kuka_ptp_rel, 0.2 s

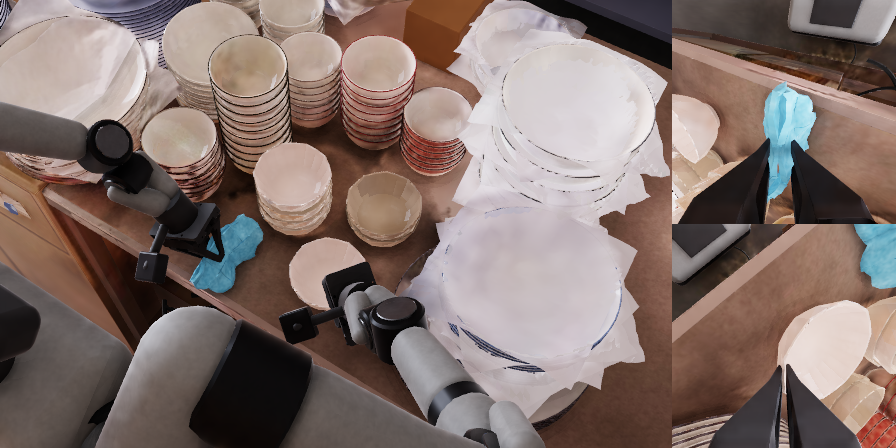R joints -43 58 -79 -108 -43 -3 -28, 361 -101 57, 24 39 -89, 52 72 46, 3. L joints -40 58 -73 -101 -62 -29 -19, 329 117 42, 8 -47 -88, -14 87 -47, 17. Camera -39 -335 1066, 43 27 -86, 53 -85 0

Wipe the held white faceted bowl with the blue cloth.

R: GRIP(0.0)
L: GRIP(0.0)
